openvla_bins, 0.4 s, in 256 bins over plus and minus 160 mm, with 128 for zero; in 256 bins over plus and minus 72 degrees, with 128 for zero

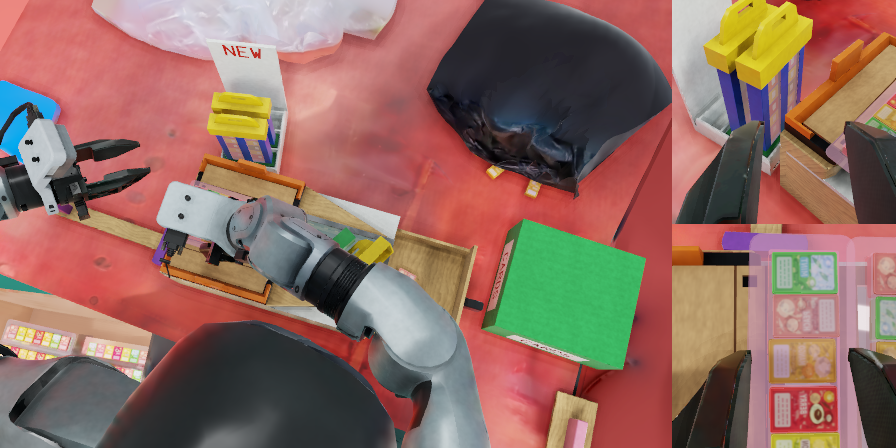R -152 11 689, -54 4 84, 30 -92 23, 35. L -233 -74 646, 85 -30 43, 42 88 -23, 30. Camera 788, 0 -25 -97

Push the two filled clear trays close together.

129 127 122 128 128 128 108 128 128 128 128 128 128 92
